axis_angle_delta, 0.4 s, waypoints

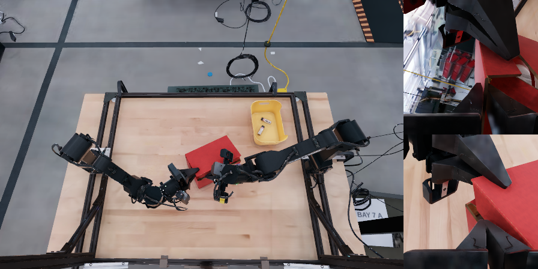R -78 -12 158, 11 74 -67, 99 -16 -1, 0. L -59 32 169, 58 -81 -5, -29 -14 -95, 3. Camera -299 -2 1032, 41 2 -91, 0 -100 -2

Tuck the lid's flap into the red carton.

right position: 0.0 0.0 0.1; rotation: 0.39 -0.77 0.50 0.3
left position: -0.2 -0.1 -0.9; rotation: 0.43 -0.90 0.00 5.7; gripper: 0.0
